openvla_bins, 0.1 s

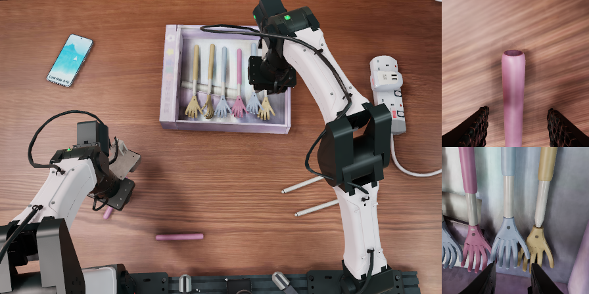R 98 -136 912, -15 32 94, 99 5 14, 23. L -241 112 902, 1 34 94, 91 39 -15, 42. Camera 906, -1 -30 -95

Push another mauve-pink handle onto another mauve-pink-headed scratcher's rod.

138 139 126 132 122 99 67 128 129 128 128 128 128 121
